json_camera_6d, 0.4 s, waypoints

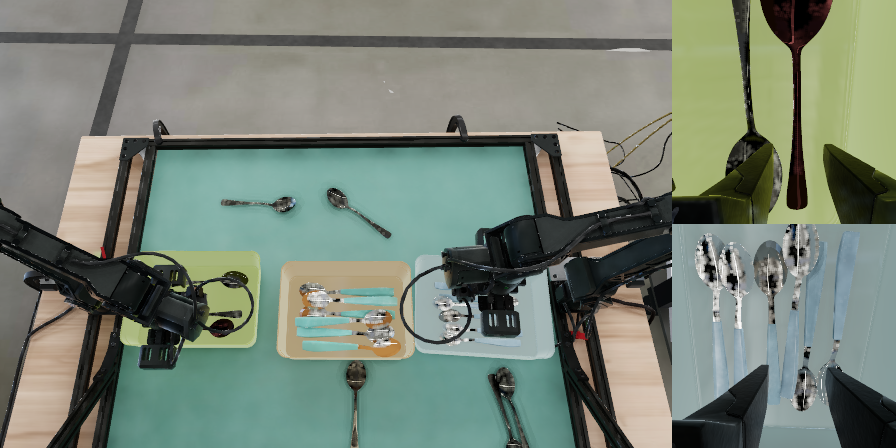R 276 127 939, 2 41 91, 5 -91 41, 29. L -308 195 989, 3 41 91, 0 91 -41, 26. Camera 1016, -2 -42 -91
{"right": {"position": [0.276, 0.127, 0.939], "rotation": [-0.998, -0.039, 0.044, 0.054, -0.911, 0.408], "gripper": 0.029}, "left": {"position": [-0.308, 0.195, 0.989], "rotation": [0.999, -0.015, -0.032, 0.000, 0.910, -0.414], "gripper": 0.026}}

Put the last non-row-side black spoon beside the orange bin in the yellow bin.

{"right": {"position": [0.276, 0.127, 0.939], "rotation": [-0.998, -0.038, 0.045, 0.053, -0.911, 0.408], "gripper": 0.031}, "left": {"position": [-0.310, 0.185, 0.969], "rotation": [0.999, -0.014, -0.030, 0.000, 0.911, -0.413], "gripper": 0.027}}
